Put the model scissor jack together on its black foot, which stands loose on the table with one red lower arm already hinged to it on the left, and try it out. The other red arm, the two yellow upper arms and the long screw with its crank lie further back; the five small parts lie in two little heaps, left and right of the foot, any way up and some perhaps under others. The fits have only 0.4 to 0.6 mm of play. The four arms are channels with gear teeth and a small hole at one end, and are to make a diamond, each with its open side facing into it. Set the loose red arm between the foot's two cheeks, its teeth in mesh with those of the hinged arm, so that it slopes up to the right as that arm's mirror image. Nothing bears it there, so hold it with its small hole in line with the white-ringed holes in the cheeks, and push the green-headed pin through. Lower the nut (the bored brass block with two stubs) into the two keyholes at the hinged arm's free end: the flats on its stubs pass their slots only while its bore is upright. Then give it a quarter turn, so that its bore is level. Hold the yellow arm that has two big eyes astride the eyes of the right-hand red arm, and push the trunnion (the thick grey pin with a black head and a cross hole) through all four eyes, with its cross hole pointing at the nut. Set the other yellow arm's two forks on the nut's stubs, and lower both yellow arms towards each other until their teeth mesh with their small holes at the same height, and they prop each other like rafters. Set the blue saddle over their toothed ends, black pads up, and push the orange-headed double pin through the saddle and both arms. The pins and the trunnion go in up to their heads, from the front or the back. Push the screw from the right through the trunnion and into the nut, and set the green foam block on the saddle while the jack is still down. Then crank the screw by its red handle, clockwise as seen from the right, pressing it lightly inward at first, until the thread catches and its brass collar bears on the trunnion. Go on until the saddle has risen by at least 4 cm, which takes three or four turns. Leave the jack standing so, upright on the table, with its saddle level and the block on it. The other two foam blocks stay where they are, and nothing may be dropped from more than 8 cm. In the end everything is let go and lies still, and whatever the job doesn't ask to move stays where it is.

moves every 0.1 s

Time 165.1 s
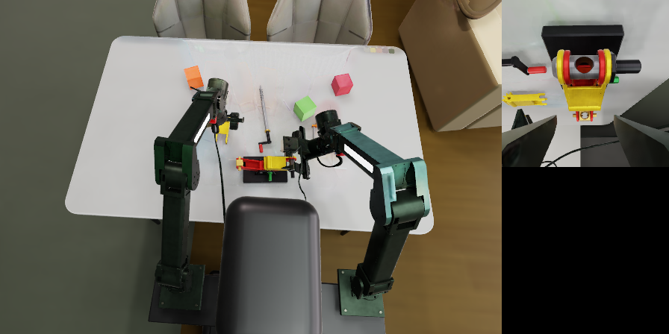C571 R527711328428570498501498400061 L474727367503597523401500511061

R499499501
hold
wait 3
R497508499 L500508501
R495515499 L500515502
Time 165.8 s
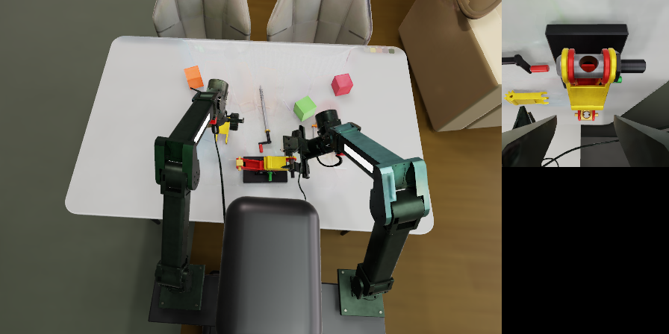C571 R526712329428569499501500400061 L474729367502597523401500510061

R495519498 L501518502
R496517498 L501515502
R498512499 L501509503
R498510499 L500507502
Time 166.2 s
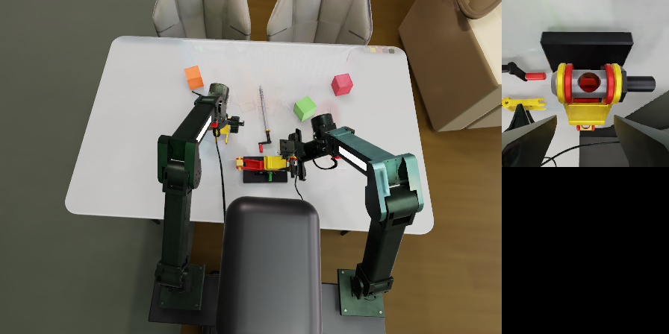C571 R525717329428569499502500400061 L474734367502597522401500510061

R498510498 L500507502
R498510498 L500508502
R498510498 L500508501
R499511498 L501507502
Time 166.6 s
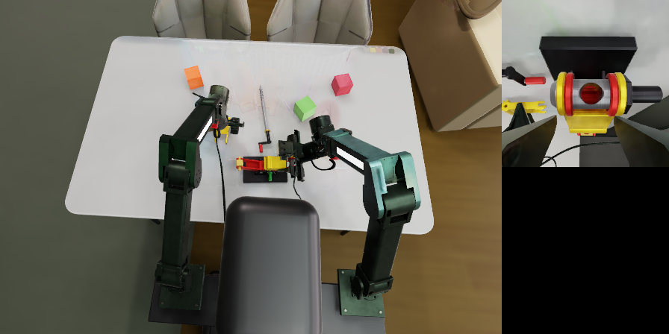C571 R524719329428569499502500400061 L474737368502597522401500510061

R499509498 L500506502
R500506497 L500504501
R501504498
R501503498
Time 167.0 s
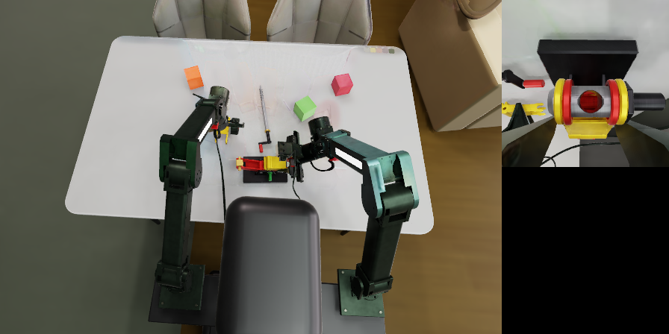C571 R524720329428569499502500400061 L474738368502597523401500510061

R501503498
R501503498
R501503498
R501502498
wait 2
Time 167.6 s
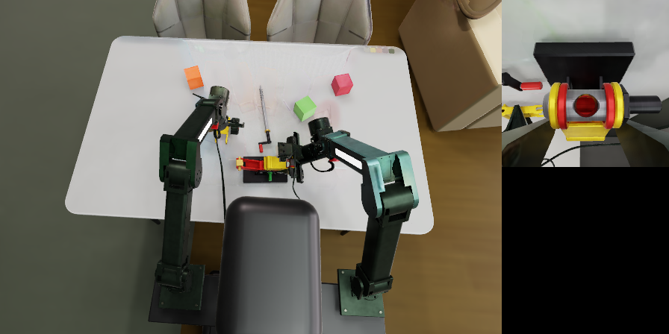C571 R524721328428569498501499400061 L474738368502597523401500510061

hold
R500500500501500500460 L500500500500501500460
R500500500501500500460 L500500500500501500460
R500499501501500500460 L500500500500500500460
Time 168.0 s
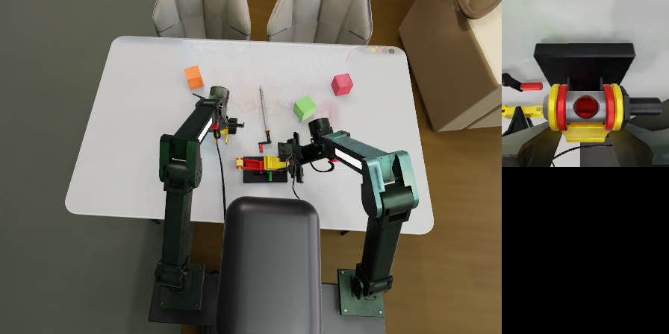C571 R524721328428569499501499400045 L474738368502597523401500510045

R500499500500500500460 L500500500500500500460
R500499500500500500460 L500500500500500500460
R500499500500500500460 L500500500500500500460
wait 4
L501484499501501500490
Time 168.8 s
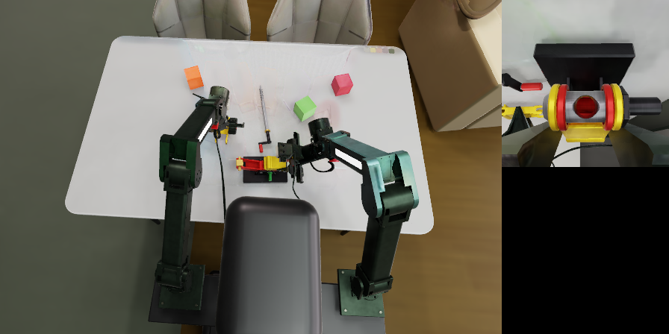C571 R524721328428569499501499400045 L474738368502597523401500510045

L501469499
L507453493506511495490
L514443490511521490490
L522447483514528486490
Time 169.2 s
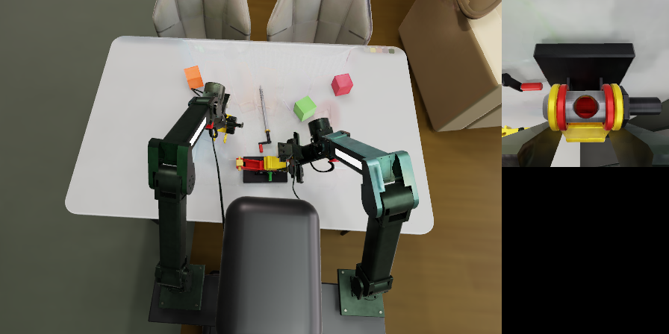C571 R524721328428569499501499400045 L475726364509596525402504521045

L525453480516531484490
L530462474516532484490
L533465472517533483490
L535470470518533483490
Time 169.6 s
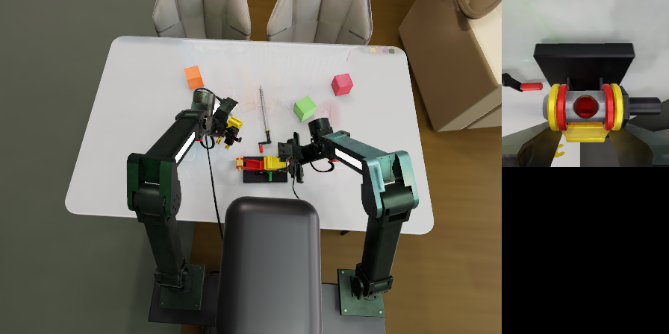C571 R524721328428569499501499400045 L485712351542585531422516560045

L536474467518533482490
L536479467518533482490
L535482467518533482490
L533485468518533482490
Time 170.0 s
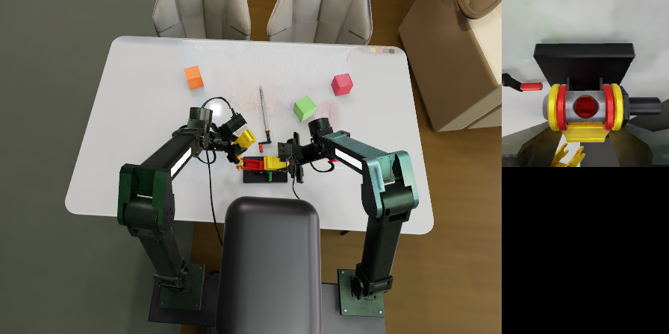C571 R524721328428569499501499400045 L496709338568569523454516587045

L531488469518534482490
L528490472518534481490
L525494473517534481490
L516495481510522487490
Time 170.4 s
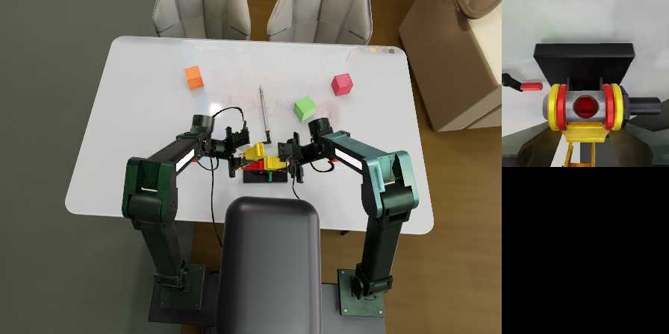C571 R524721328428569499501499400045 L504709329585552505492503600045

L508493490505510493490
L505490497502504495490
L505490498501502495490
L505490497500502495490
